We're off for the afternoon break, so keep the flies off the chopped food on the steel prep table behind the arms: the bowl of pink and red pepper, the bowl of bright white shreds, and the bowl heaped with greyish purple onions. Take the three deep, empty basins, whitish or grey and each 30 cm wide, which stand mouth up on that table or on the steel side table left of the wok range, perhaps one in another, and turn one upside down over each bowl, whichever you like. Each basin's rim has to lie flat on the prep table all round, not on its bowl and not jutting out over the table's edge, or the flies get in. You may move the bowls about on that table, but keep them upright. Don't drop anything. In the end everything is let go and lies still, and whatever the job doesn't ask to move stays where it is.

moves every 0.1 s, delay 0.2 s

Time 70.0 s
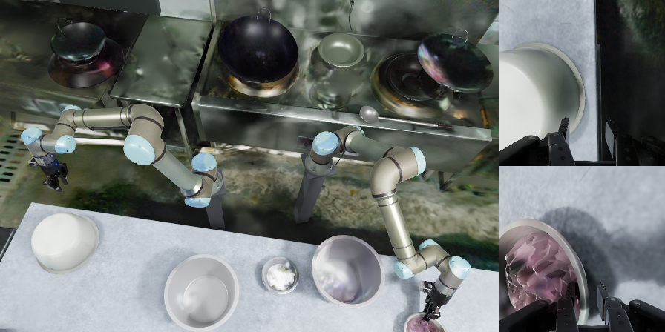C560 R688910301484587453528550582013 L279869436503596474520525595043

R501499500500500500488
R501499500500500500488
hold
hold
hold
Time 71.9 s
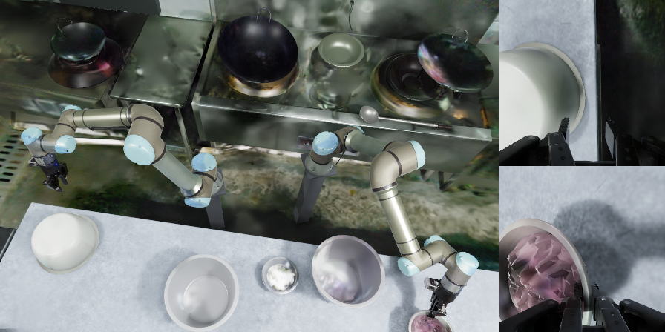C560 R688897301484587453528550582012 L279869436503596474520525595043

R524507569500493500490
R524508585500492500490
R520509595500492500490
R513509596499491500490
R507509590500492500490
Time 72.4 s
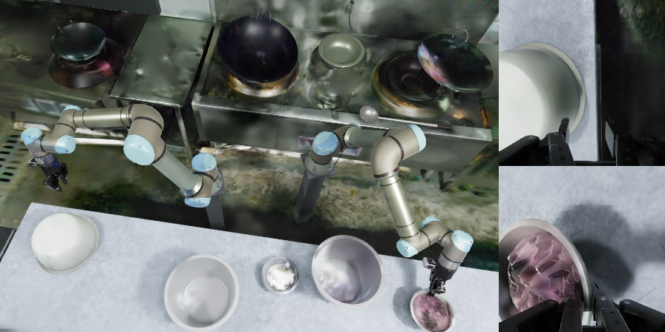C560 R696900332489587452520550585012 L279869436503596474520525595043

R502507573500493500490
R501504547500496500490
R501502521
R501500505
hold
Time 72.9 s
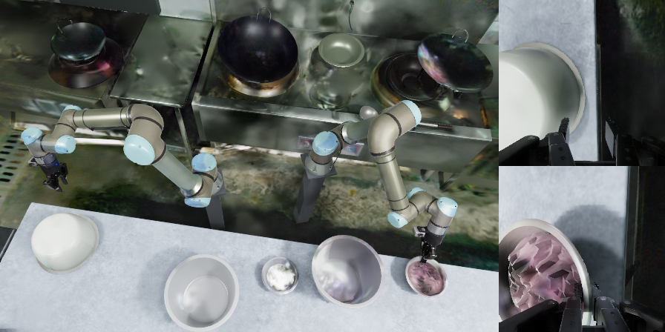C560 R697903361493587451512550586012 L279869436503596474520525595043

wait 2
R501506500
R501512500
R501518500
R500514500
R500510500
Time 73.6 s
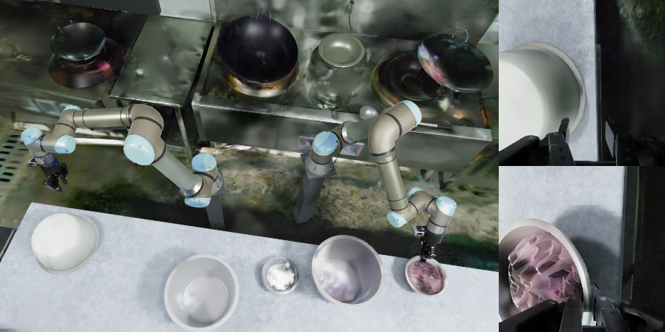C560 R697906361493587450512550586012 L279869436503596474520525595043

R500508501
R500507501500500500531
R500504501500500500531
R500502500500500500531
R500502501501500500521
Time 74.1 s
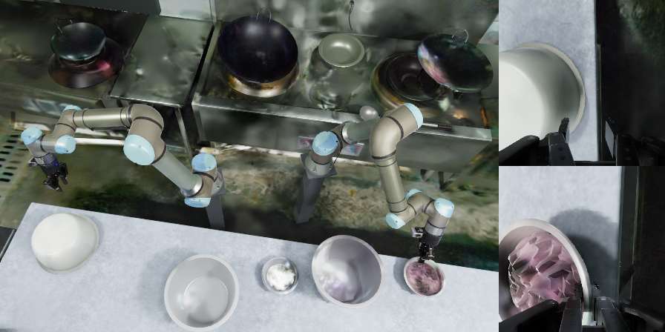C560 R697909360493586450512550586028 L279869436503596474520525595043

R500502501501500500509
R500502501
hold
hold
hold
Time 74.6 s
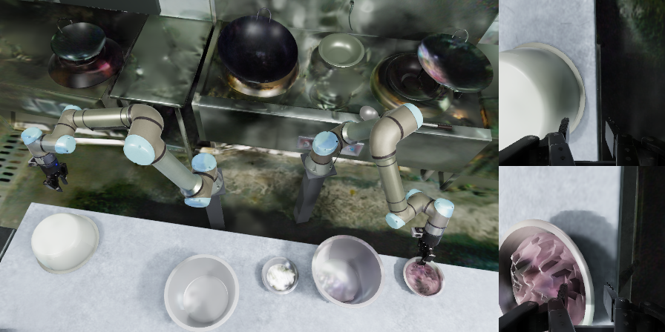C560 R697909361493587451512550586043 L279869436503596474520525595043

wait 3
R501482510
R503463520
R504445521499500500528
R503443514499500500528
R502441508500500500526
R502440508500500500515
R502440508
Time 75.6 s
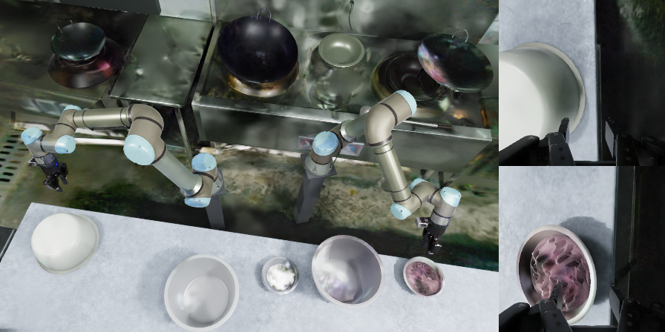C560 R698888367493587451512550586067 L279869436503596474520525595043

R502441509
R501462506
R501483503
hold
hold
